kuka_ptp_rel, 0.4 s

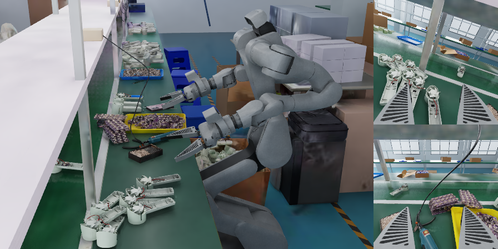R joints -142 3 9 -167 4 -25 7, 221 -254 194, 94 1 -34, 2 -100 1, 119. L joints 141 -18 -10 -167 -16 30 -11, 211 272 180, 93 3 -37, 15 -95 29, 118. Base. Camera 322 1778 822, -10 -93 -34, -99 11 0

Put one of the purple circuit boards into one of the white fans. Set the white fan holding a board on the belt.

SET_base({forward 20.9, left 0.7, turn_left -0.09})
